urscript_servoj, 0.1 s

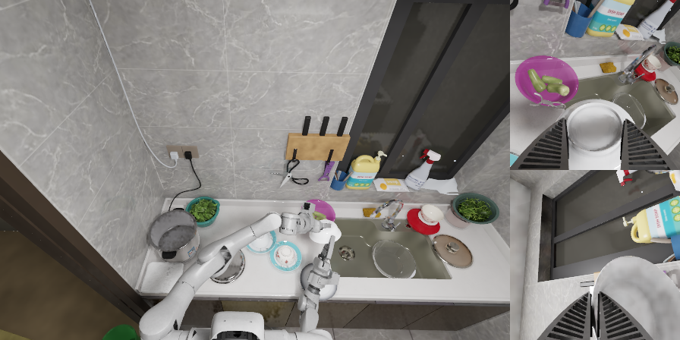R joints -69 5 16 -90 104 -7 54, 493 -422 330, 75 -35 56, 62 5 -79, 8. L joints -17 -13 61 -63 -109 38 51, 560 -382 347, 41 -61 -68, -46 -78 42, 71. Camera -116 -33 1420, 70 -1 -71, 1 -100 2
servoj([-1.2059, 0.0842, 0.2730, -1.5762, 1.8184, -0.1198, 0.9439]) # right
rq_move(239) # right
servoj([-0.2942, -0.2289, 1.0589, -1.1079, -1.8974, 0.6622, 0.8959]) # left
rq_move(103) # left

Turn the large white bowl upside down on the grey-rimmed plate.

servoj([-1.2018, 0.0830, 0.2740, -1.5717, 1.8164, -0.1316, 0.9518]) # right
rq_move(164) # right
servoj([-0.2926, -0.2285, 1.0614, -1.1077, -1.9010, 0.6615, 0.8913]) # left
rq_move(188) # left
